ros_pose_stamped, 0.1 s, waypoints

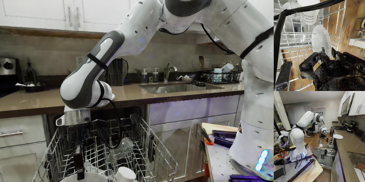R 554 240 -140, -26 29 -92, -60 70 39, 26. Camera 235 527 245, 36 -91 -23, -93 -37 0
pose: {position: {x: 0.5541, y: 0.2400, z: -0.1404}, orientation: {x: 0.342, y: -0.918, z: -0.186, w: 0.071}}
gripper: {position: 0.0259}

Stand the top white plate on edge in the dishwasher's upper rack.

pose: {position: {x: 0.5578, y: 0.2307, z: -0.1104}, orientation: {x: 0.344, y: -0.917, z: -0.189, w: 0.072}}
gripper: {position: 0.0254}
